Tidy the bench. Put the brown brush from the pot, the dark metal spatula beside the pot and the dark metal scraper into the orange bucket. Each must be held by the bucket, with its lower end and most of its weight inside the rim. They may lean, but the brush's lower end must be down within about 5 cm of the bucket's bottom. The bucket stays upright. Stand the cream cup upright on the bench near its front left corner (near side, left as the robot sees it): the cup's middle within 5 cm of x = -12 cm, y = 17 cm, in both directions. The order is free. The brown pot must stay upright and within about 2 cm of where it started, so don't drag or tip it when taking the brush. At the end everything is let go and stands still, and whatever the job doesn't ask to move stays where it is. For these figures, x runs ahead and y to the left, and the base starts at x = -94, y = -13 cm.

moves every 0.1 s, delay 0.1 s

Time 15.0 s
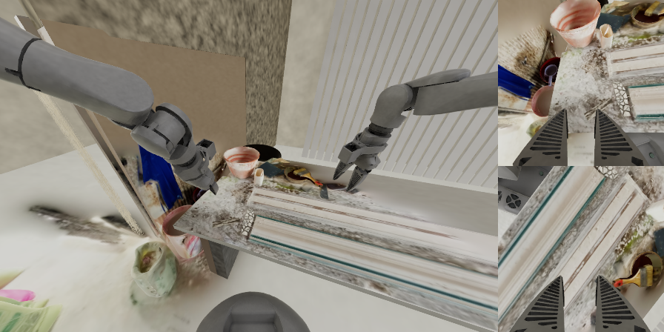C533 R602602370500599517466484593060e632509276 L465602361500587548593518467052e413472280 E500533

B518487509
B518487509
B518487509
B519487509
B519487509
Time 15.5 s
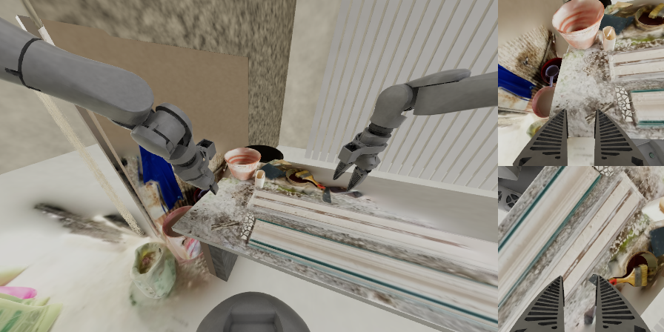C533 R599600368500599517465484592060e629507274 L462599358499587548593518468052e411470276 E500533

B519487509
B519487509
B519487509
B518487509
B518487509
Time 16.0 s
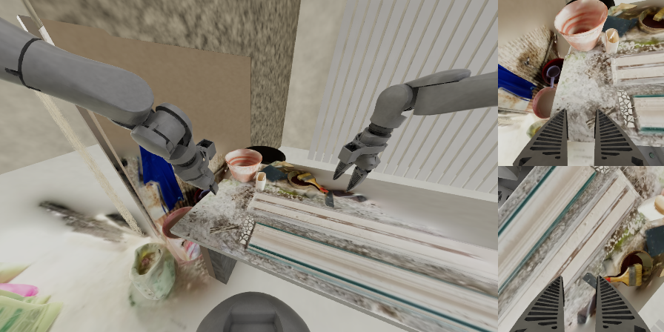C532 R604597367500599517466484593060e633503273 L466596358500587548593518467052e415467277 E500533

B518487509
B518487509
B519487509
B519487509
B519487509
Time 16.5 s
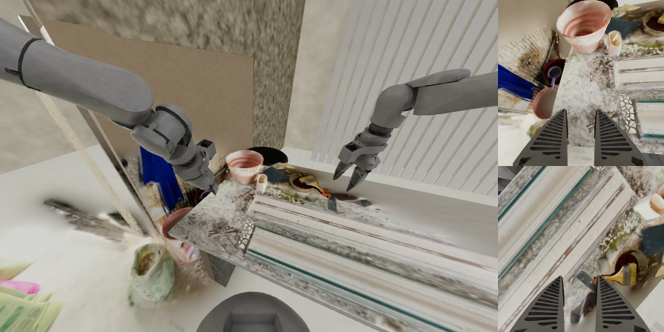C533 R596598368500599517466484592060e626504274 L459597358500587548593518468052e408468277 E500533

B519487509
B518487509
B518487509
B518487509
B518487510
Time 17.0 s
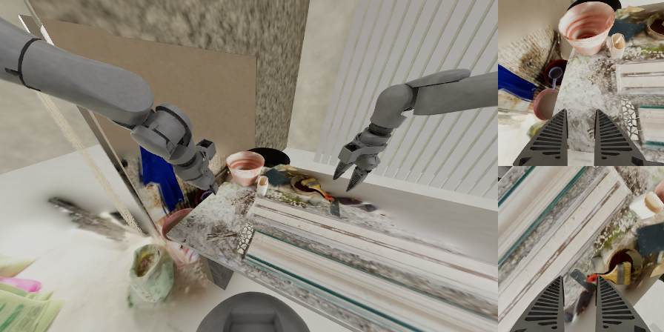C533 R601603366500599517467484593060e630509272 L463602358500587548592518466052e411473277 E500533

B519487510
B519487509
B519487509
B519487509
B518487509
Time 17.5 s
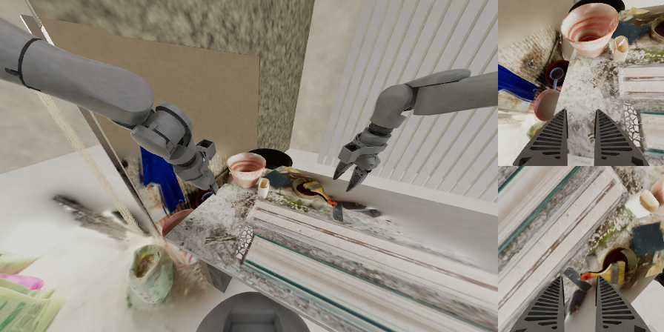C533 R596596369500599517466484593060e626502275 L459595360500587548593518467052e408466278 E500533

B518487509
B518487509
B518487509
B518487509
B518487509
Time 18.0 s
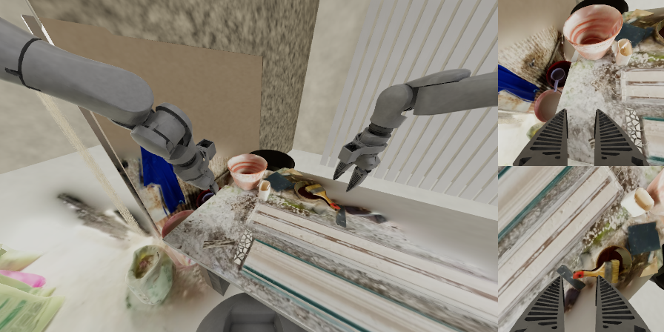C533 R598604365500599517466484593060e627510271 L460603356500587548593518467052e409474274 E500533

B518487509
B519487509
B519487509
B519487509
B519487509
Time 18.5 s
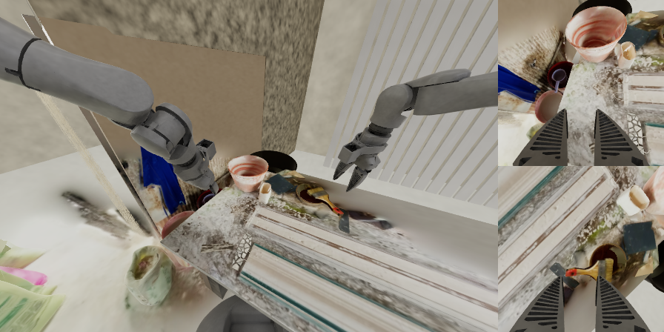C533 R601601371500599517465484592060e632507277 L464600360499587548593518468052e413471278 E500533

B518487509
B518487509
B518487509
B518487509
B518487509
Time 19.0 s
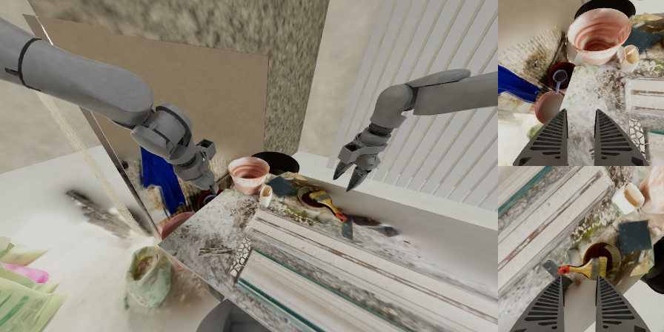C532 R600597369500599517465484592060e630504275 L462597359499587548593518468052e412467277 E500533

B514490507
B510493504
B506495502
hold
hold
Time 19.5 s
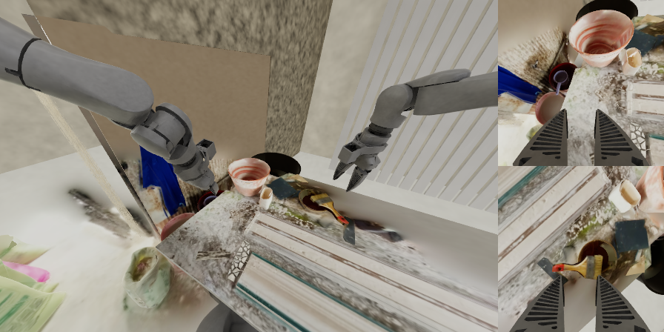C533 R592599366500599517467484593060e620505271 L454598358500587548592518466052e403469278 E500533

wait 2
L501503501500502500500e502500502
L505511504499506502500e510499509
L511523506499513505500e523498520
L518538502497520507500e535499530
L522551493493526508500e545503537
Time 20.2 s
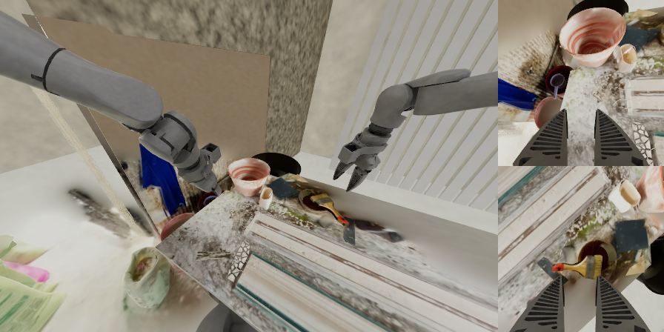C533 R592599366500599517467484593060e620505271 L459606361504588547584522450052e411469285 E500533

L524561482490531510500e552509540
L522569467487534512500e557516541
L517573452484536512500e560523539
L510571442481535512500e558528533
L504562439481533512500e554530527
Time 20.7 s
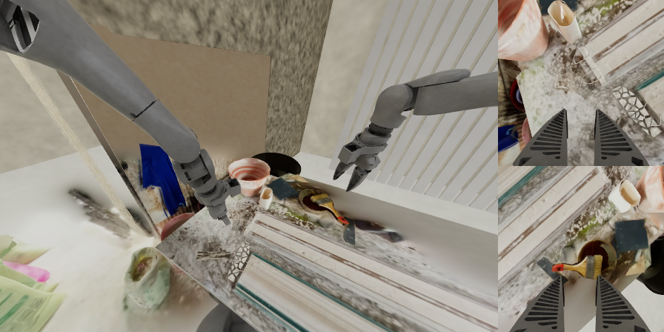C533 R592599366500599517467484593060e620505271 L470635347510596525541519411052e434474301 E500533

L496551442483528511500e546529520
L493537453487521509500e535524513
L493522470492513506500e522516507
L496510486496506502500e509507503
L499503496
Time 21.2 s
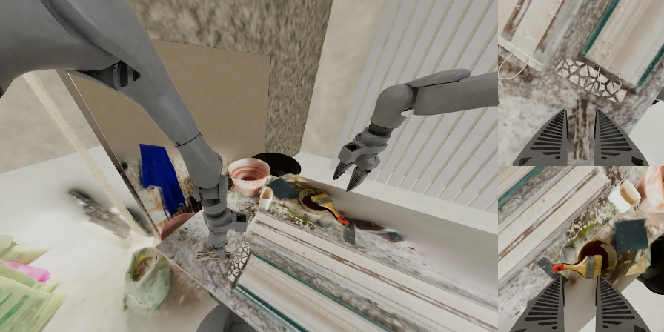C533 R592599366500599517467484593060e620505271 L468653326500600501504501400052e452485308 E500533

hold
hold
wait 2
L499504499500500500494
L498507500500499500494
L498505501
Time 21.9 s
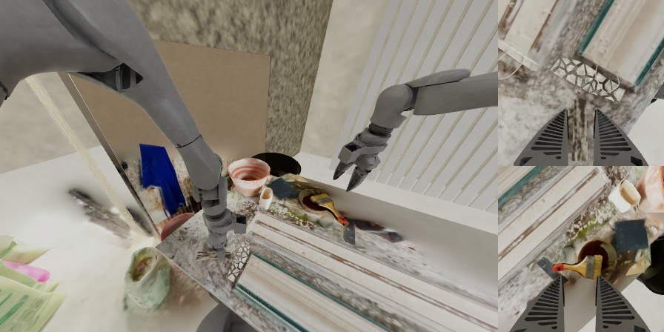C533 R592599366500599517467484593060e620505271 L468655325500600500503500400047e452486309 E500533

L499505501501499500495
L499506502501499500495e491507505
L498505500e489507506
L498503500
L499502501
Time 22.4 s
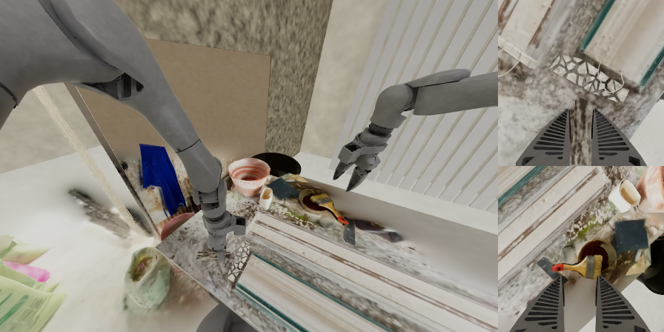C533 R592599366500599517467484593060e620505271 L468657325500600500504500400041e450489311 E500533

L499501501
L499501501
Le491504503
L499502501e490504503
L498502500
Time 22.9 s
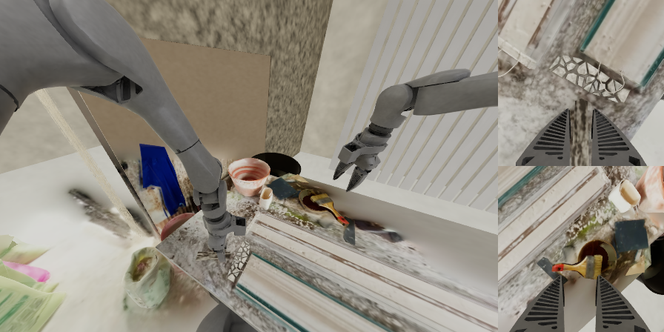C533 R592599366500599517467484593060e620505271 L468658325500600500504500400041e449489312 E500533

L499501501
L500501501
hold
L499501501
L499501501e493504502
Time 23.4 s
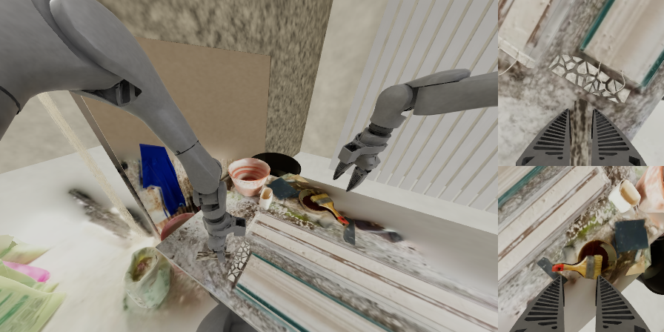C533 R592599366500599517467484593060e620505271 L468658325500600500504500400041e447491312 E500533

L499502501e492504503
L499502500
hold
L500501501
hold
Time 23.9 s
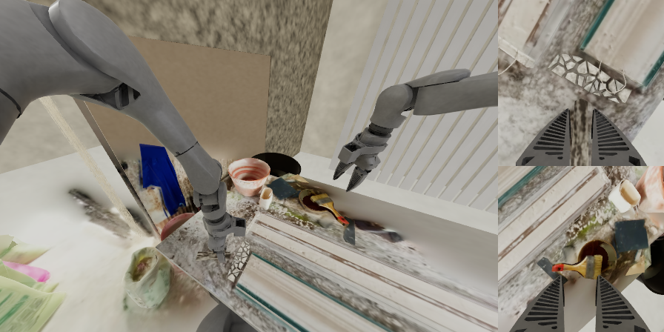C533 R592599366500599517467484593060e620505271 L468659325500600500504500400041e446491313 E500533

L499502501
L500500500
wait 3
L500500500500500500477
L500500500500500500477
L500500501500500500491
L500500501500500500494
L500500500500500500494
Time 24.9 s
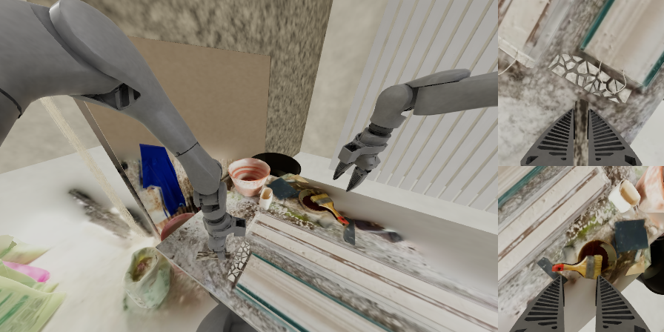C533 R592599366500599517467484593060e620505271 L468659326500600500504500400024e445491313 E500533

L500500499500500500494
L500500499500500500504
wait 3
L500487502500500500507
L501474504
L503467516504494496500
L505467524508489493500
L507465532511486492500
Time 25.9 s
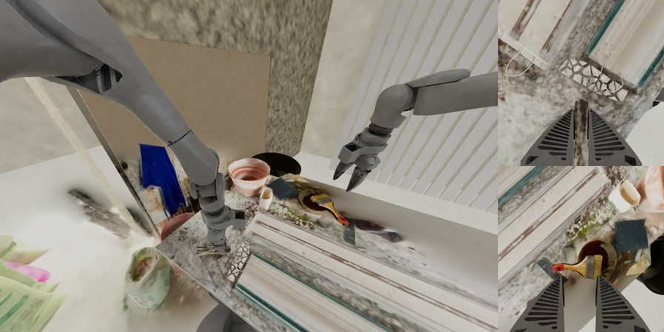C533 R592599366500599517467484593060e620505271 L468648330504600505511505401024e440483308 E500533

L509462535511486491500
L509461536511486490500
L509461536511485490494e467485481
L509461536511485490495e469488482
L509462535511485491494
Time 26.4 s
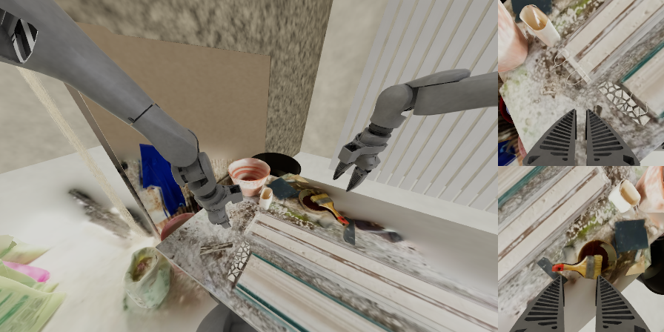C533 R592599366500599517467484593060e620505271 L473630348516595527537519409014e427475300 E500533

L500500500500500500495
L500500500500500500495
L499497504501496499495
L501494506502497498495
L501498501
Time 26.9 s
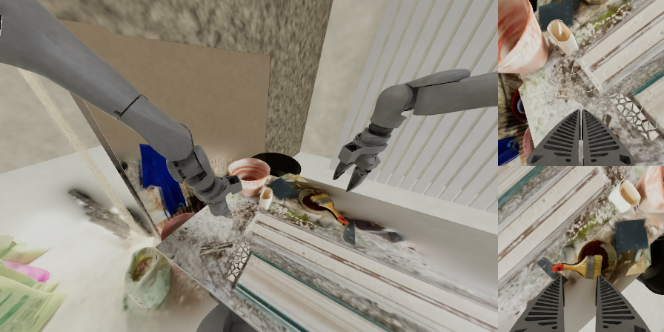C533 R592599366500599517467484593060e620505271 L473627351517593531543521412000e424473298 E500533

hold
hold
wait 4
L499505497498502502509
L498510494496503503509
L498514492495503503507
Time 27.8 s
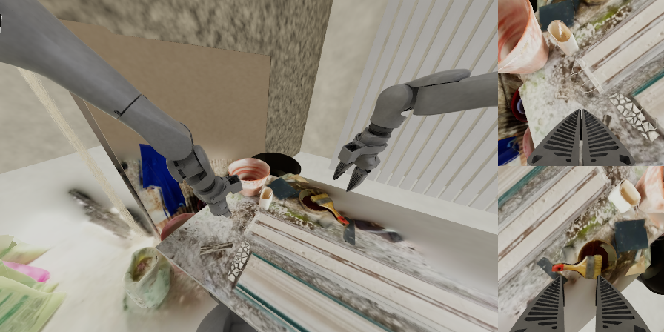C533 R592599366500599517467484593060e620505271 L473627351517594530542521412003e424473298 E500533

L498512493497503502500
L498512492497503502512
L498514491495503503512
L497515491495504504508
L498515491496504503500e505510510
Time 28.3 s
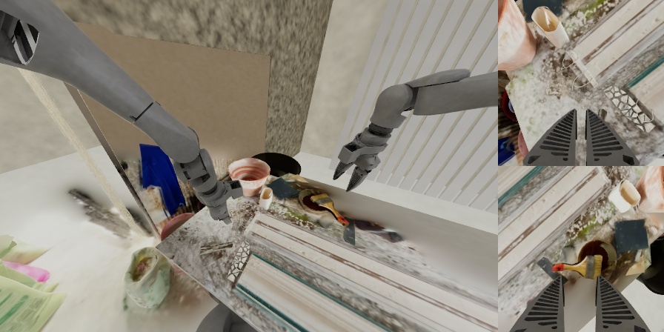C533 R592599366500599517467484593060e620505271 L472634347513596523536516408017e428476302 E500533

L498515490495503503500e504511509
L498513492496502502500
L498512493496503503513
L498514491495503503513
L497515491496504503508
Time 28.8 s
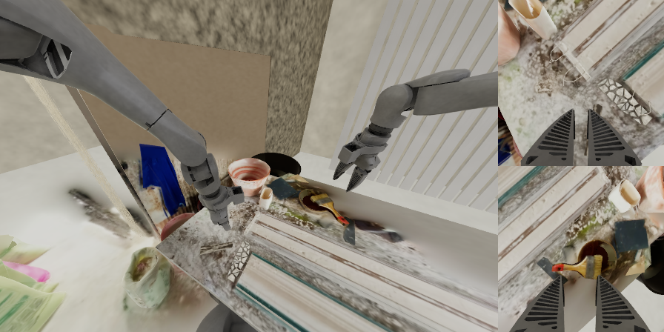C533 R592599366500599517467484593060e620505271 L471639344510598516532512406026e431480305 E500533

L497514491496504503500
L498513491496503503500
L498512492496502502500
L498511493496502502500
L498509494497502502513
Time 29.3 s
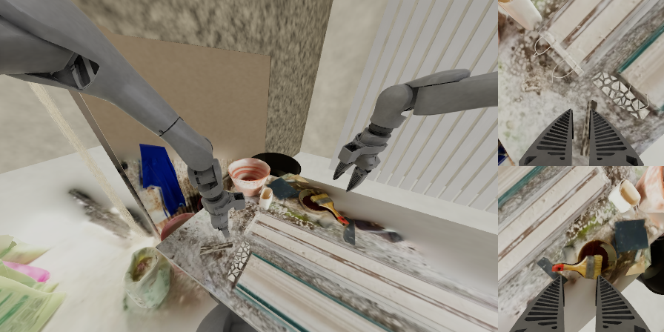C533 R592599366500599517467484593060e620505271 L470645341507599510527508404030e435483308 E500533

L499509494497503502513
L499508494497502502508
L499508494498502502500
L499507494498502501500
L499506495498502501500
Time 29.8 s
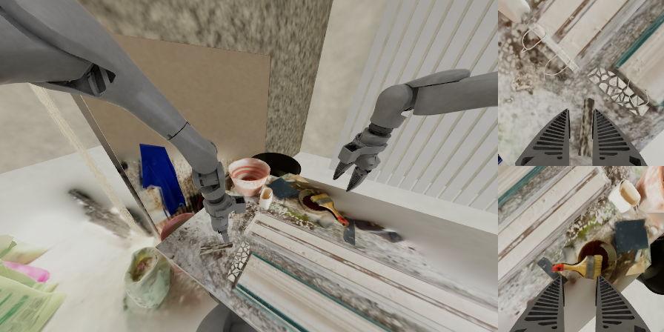C533 R592599366500599517467484593060e620505271 L470649339505600506523505403043e438486310 E500533

L499506496498501501500
L499506496498501502500
L499505496
L500504495498501501500
L499504495
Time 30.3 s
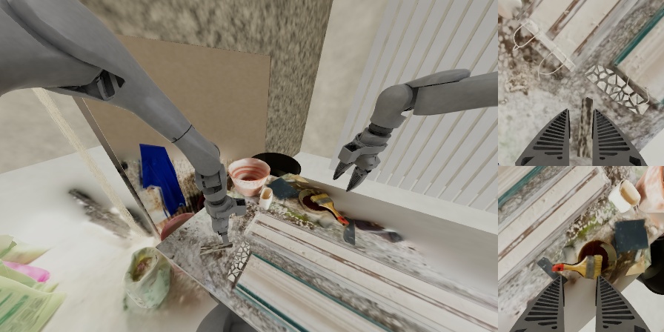C533 R592599366500599517467484593060e620505271 L469650338503600504522503403043e440488311 E500533

L499504497
L499504497498501501500
L499504497
L499504497
L499503497499501501500
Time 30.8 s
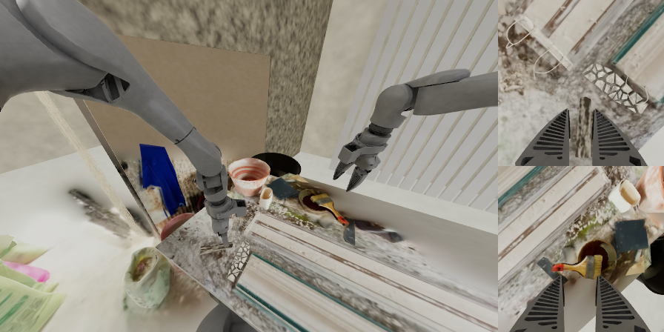C533 R592599366500599517467484593060e620505271 L469652337502600502522501402043e441489312 E500533

L499503497
L500503497
L500504497499501501500
L500504497
L499503497498502501500
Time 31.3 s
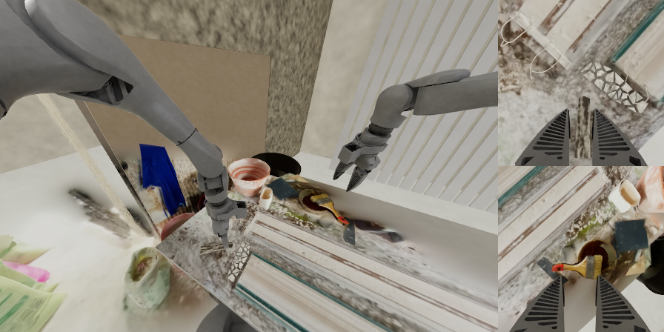C533 R592599366500599517467484593060e620505271 L469653337501600501521501402043e442490312 E500533

L499503497
L500502498
L500502498
L500501498
L500501498
hold
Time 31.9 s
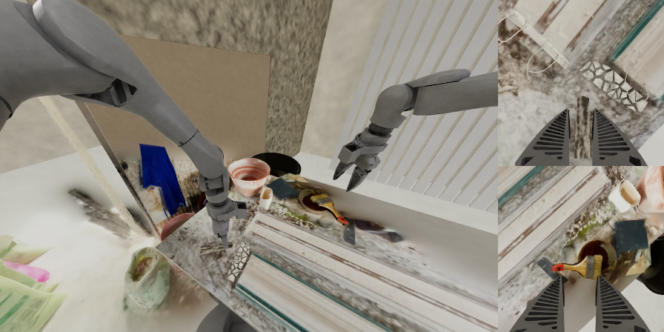C533 R592599366500599517467484593060e620505271 L469654336501600500519500402043e443491313 E500533

hold
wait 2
L500503500
L500506499
L500506500
L500506501501500500496
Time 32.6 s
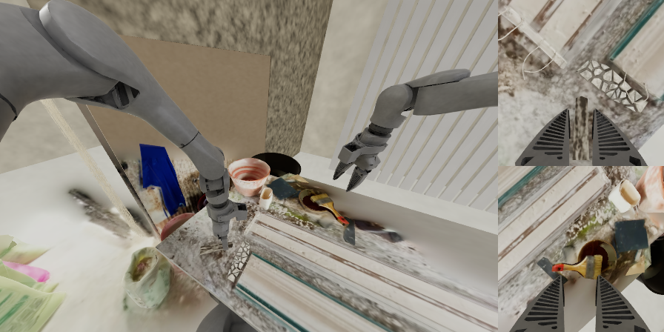C533 R592599366500599517467484593060e620505271 L469655336500600499519499402043e443492313 E500533

L500506501
L500506500
L500504500
L500503501
L500502501
